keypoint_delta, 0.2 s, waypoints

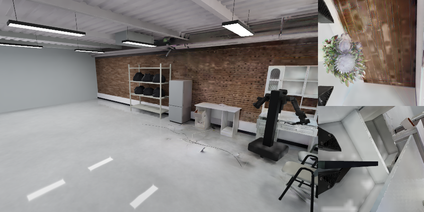R 2790 1157 3139, -44 50 75, 90 26 36, 39. L 2647 772 3686, 93 27 25, 25 2 -97, 108. Camera 1109, 0 23 97, 100 0 0

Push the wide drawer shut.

R507492487497498497505501501
